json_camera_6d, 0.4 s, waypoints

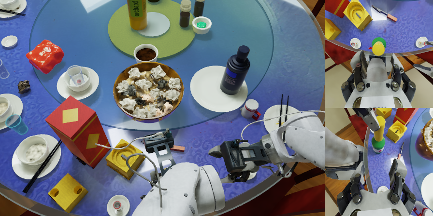R 144 166 706, -79 40 46, -15 -86 49, 69. L 19 182 677, -11 15 98, 96 -24 15, 69. Camera 900, 0 -52 -85
{"right": {"position": [0.144, 0.166, 0.706], "rotation": [-0.590, -0.316, -0.743, -0.154, -0.859, 0.487], "gripper": 0.069}, "left": {"position": [0.019, 0.182, 0.677], "rotation": [-0.262, -0.959, 0.112, 0.958, -0.244, 0.148], "gripper": 0.069}}

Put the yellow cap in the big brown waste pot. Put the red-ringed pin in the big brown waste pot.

{"right": {"position": [0.121, 0.156, 0.689], "rotation": [-0.443, -0.355, -0.823, -0.071, -0.902, 0.427], "gripper": 0.070}, "left": {"position": [0.004, 0.148, 0.636], "rotation": [-0.152, -0.988, 0.010, 0.988, -0.152, 0.008], "gripper": 0.041}}
